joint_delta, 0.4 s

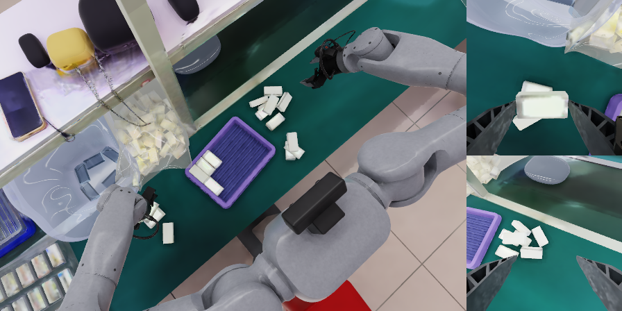R joints -43 17 15 -114 77 26 15, 347 -393 191, 49 22 -84, 39 -92 -1, 82. L joints -20 -26 53 -108 -160 21 52, 335 304 103, 2 4 -100, 39 -92 -3, 68. Camera 120 124 1089, 18 -15 -97, -64 -77 0

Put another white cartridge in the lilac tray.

L556305458460690599450490
